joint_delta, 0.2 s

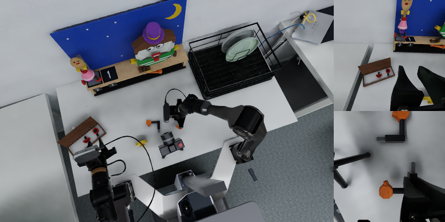R joints 38 104 -59 10 39 -44, 263 -54 41, 6 19 -98, 96 -26 1, 14. L joints 0 28 -32 4 36 -5, 214 307 264, 88 5 -46, 5 -100 -2, 35. Camera 23 72 1080, 26 -8 -96, -32 -95 0

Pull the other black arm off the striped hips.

R501507505501488500486 L501500500498500502501
